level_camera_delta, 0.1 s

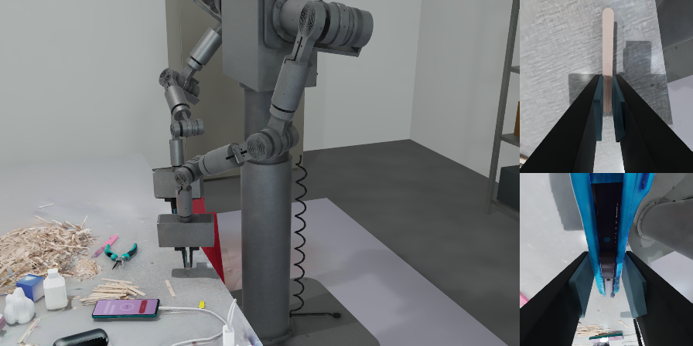R -255 813 1825, 3 99 -14, 98 -5 -17, 28. L -204 842 1577, -1 98 20, 100 0 4, 8. Base. Camera 874, 0 34 94, 100 0 0

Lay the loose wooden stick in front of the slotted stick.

R493502507498496500472 L498499489500497500492 B500500500
